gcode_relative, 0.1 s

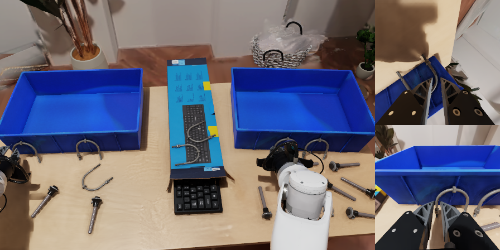R 582 -270 43, 86 -2 -51, -2 -100 -1, 14. L 571 504 66, 86 19 -47, 12 82 56, 14. Camera 81 -5 796, 62 0 -78, 0 -100 0

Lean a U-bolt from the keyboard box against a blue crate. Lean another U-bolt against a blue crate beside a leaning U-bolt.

T1 G91 G1 X0.0 Y0.0 Z0.0 A0.0 B0.0 C0.0 S20.1
T2 G91 G1 X0.0 Y0.0 Z0.0 A0.0 B0.0 C0.0 S20.8
